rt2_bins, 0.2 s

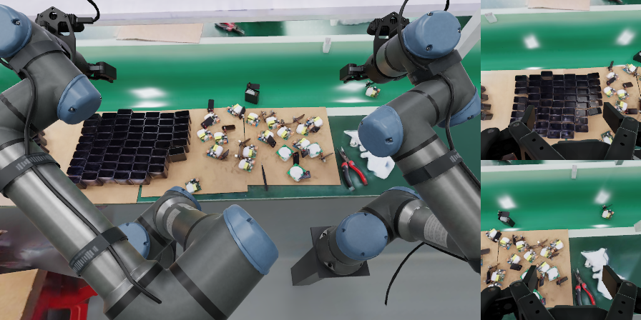R 371 -328 389, 49 -3 -87, -6 -100 0, 82. L 372 366 429, 50 3 -87, 0 -100 -4, 88. Camera -173 12 994, 46 -1 -89, -4 -100 -1

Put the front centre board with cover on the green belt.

0 121 158 99 129 131 116 24 128 128 128 128 128 128 0
